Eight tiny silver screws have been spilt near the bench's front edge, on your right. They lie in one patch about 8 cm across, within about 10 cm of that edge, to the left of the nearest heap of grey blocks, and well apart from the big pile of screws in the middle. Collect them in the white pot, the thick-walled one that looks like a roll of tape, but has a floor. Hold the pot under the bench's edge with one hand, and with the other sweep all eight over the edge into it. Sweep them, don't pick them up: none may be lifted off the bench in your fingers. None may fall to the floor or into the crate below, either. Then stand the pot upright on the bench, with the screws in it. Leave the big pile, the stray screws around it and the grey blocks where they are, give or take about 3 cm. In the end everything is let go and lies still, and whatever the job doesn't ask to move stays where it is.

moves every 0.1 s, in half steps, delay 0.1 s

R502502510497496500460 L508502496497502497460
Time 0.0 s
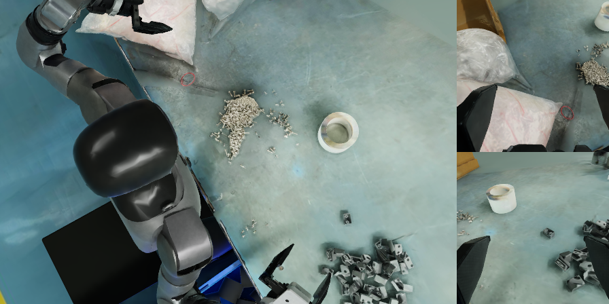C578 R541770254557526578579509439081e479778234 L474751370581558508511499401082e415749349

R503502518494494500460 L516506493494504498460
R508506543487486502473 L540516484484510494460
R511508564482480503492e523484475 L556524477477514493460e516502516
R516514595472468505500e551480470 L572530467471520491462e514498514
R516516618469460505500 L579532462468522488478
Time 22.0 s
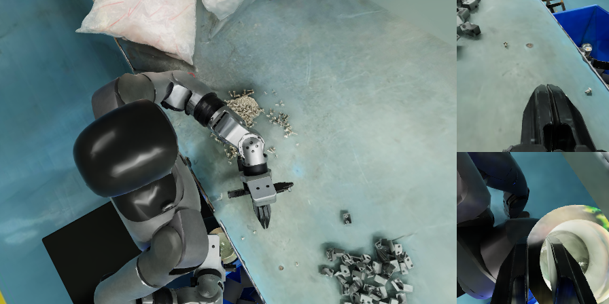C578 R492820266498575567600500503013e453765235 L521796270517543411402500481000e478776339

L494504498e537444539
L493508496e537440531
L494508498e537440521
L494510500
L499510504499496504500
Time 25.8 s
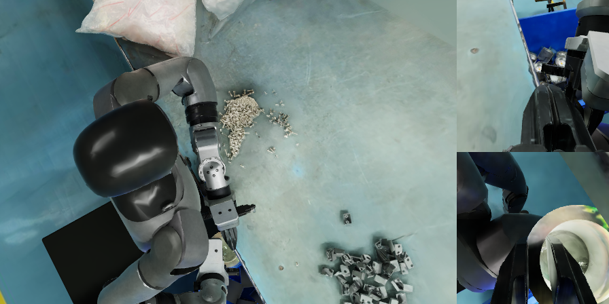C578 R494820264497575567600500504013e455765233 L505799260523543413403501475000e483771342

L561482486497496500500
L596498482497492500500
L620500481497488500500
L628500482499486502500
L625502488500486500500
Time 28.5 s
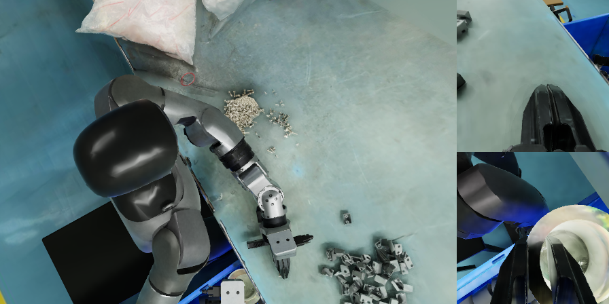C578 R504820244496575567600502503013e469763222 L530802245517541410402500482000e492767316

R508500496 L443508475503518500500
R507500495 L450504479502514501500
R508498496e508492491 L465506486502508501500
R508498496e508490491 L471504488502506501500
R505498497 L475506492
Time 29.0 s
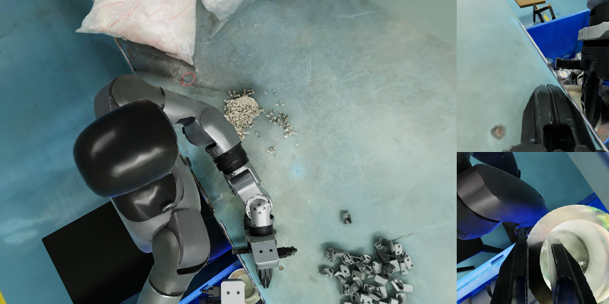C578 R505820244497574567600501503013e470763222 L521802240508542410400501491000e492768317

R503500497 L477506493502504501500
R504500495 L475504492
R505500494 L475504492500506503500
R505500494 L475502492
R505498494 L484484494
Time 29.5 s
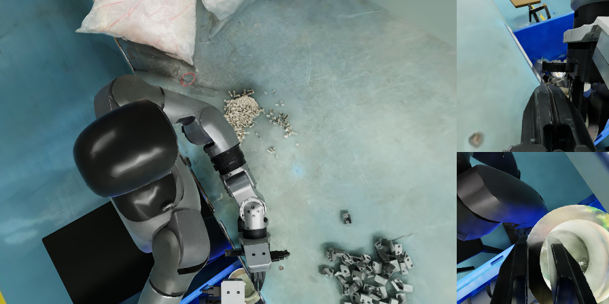C578 R504820244497574567600501503013e470762221 L517802239506542410400501493000e491768317

R505498494 L490466497
R505498494 L501458514500498503500
R505498494 L504458527497494503500
R505498494 L503466555497486503500
R505498494 L504472576497482503500
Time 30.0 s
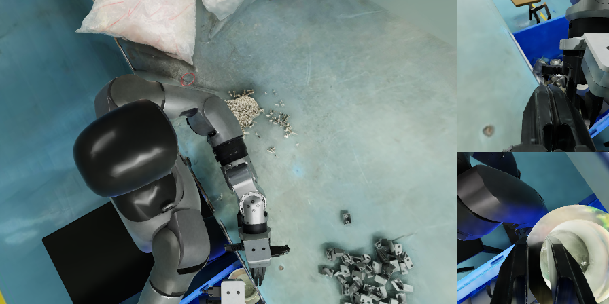C578 R504820244497574567600501503013e470762221 L518796243508544410400501492000e493766324

R505498494 L506474607499476504500
R505498494 L506468617497474503500
R505500494 L506466626497472503500
R505500494 L506466626496472502500
R504500495 L507470619496472502500
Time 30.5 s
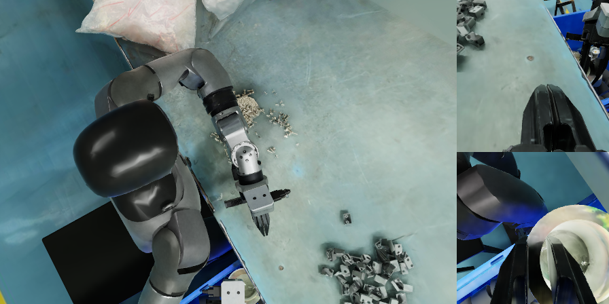C578 R504820244497574567600501503013e470762221 L521792266524545414403501474000e488763344

R505498497 L508472609496474502500
R505498497 L506472583494480500500
R505498497 L506478570494484500500
R504500495 L504482545494490500500
R504500495 L504488532497494500500
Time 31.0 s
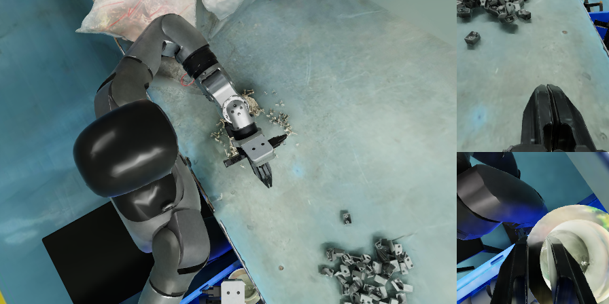C578 R504820244497574567600501503013e470762221 L523788292540546421411500455000e475758360

R504500495 L501492514
R504500495 L499496507
R504500495 L500496503
R504498495
R504498498
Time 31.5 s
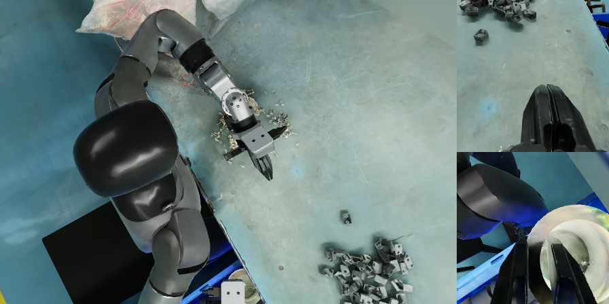C578 R505820244497574567600501503013e470762221 L523787294541545421411500454000e472756361

hold
hold
hold
hold
hold
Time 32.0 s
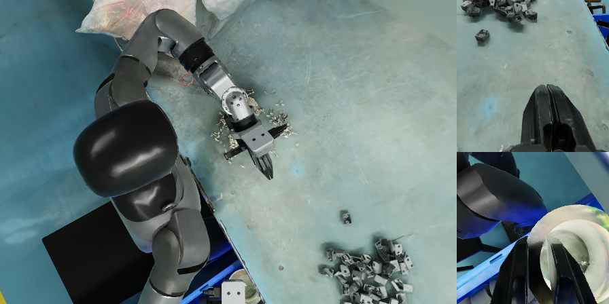C578 R505820244497575567600501503013e470762221 L523787295541545421411500454000e472756361

R490502497
R481502494
R457502489
R437504488
R440496491
R453486494
R472456502
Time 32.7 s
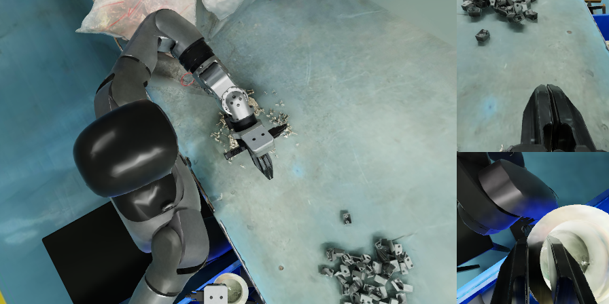C578 R495820241497575566600501502013e464758221 L523787295541545421411499454000e472756361

R481432510
R491400516
R494382519
R498382521
R502390523505500497490
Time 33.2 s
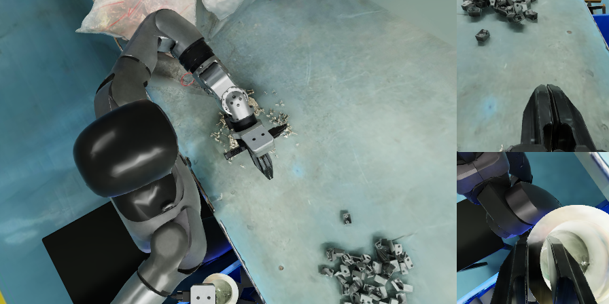C578 R490802242497576565600502503013e457744221 L523787295541545421411499454000e472756361

R515418526
R525438529
R550468543
R568486552
R589498565
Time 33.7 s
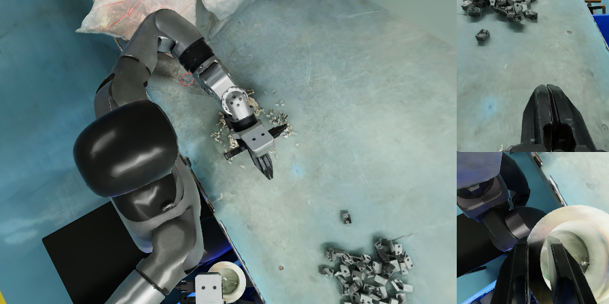C578 R496787249497574567600500505013e458732219 L523787295541545421411499454000e472756361

R598500570500506500490
R590502563499508502490
R577506552499510502490
R554522532500508503490
R534536521500506503490
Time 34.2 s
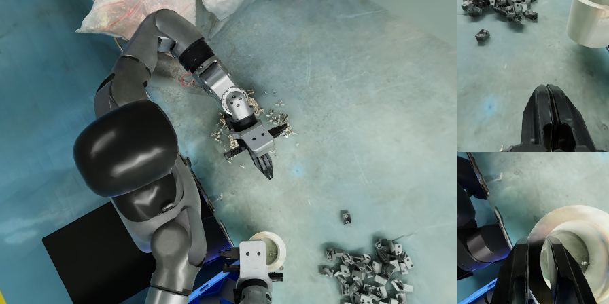C578 R514787263497575566600499505013e477735212 L523787295541545421411499454000e472756361

R516540506500506503490
R506534500
R502522494
R503510497
R504502498
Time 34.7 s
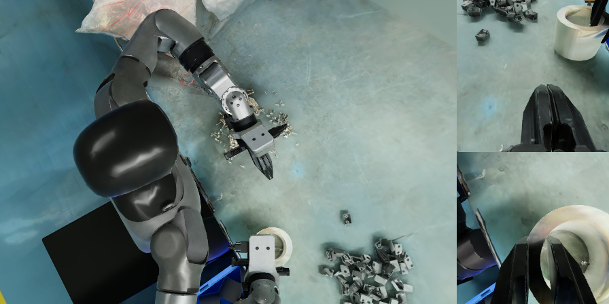C578 R517793264497575567600502503013e483739212 L523787295541545421411499454000e472756361

R504500501
R504500501
R504500501
R504500501
R504500501
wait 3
R503500500500502500525
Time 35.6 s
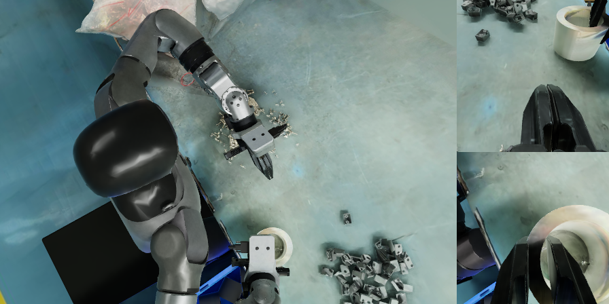C578 R517794264497575566600501503013e483739212 L523787295541545421411499454000e472756361

R501500498500502500525
R501500498500502500520
R501500498500500500505
hold
hold
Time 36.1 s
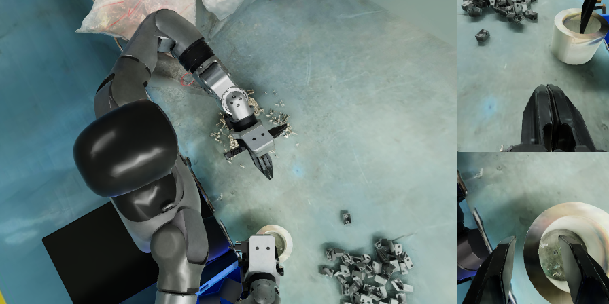C578 R518794264498574567600500503037e483739212 L523787295541545421411499454000e472756361

hold
R500492494
R499482492
R501460483
R500440479
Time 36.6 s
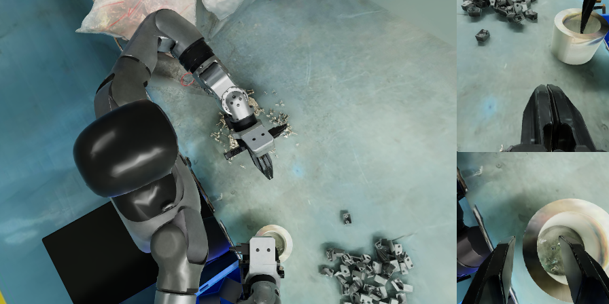C578 R518792263498575566600500503037e482738212 L523787295541545421411499454000e472756361

R505434463
R509436452
R516446432
R517452415
R516462416
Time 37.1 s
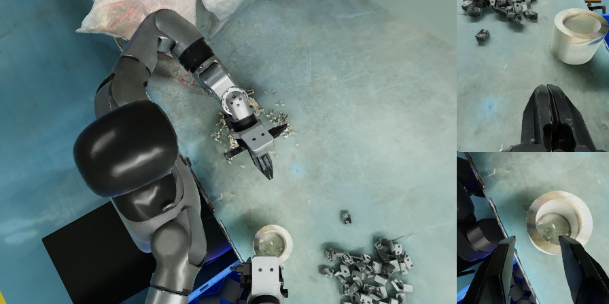C578 R518780253497575567600501504037e477734212 L523787295541545421411499454000e472756361

R512468427
R510476451
R508482465e507478501
R504488483e507476501
R504492493
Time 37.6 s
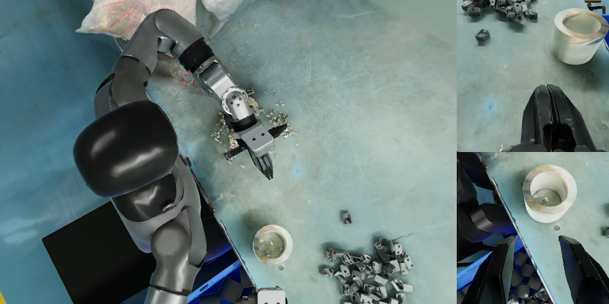C578 R520776241497575566600501504037e476734212 L523787295541545421411499454000e472756361

R506494500
R504498498
R503498500
hold
hold
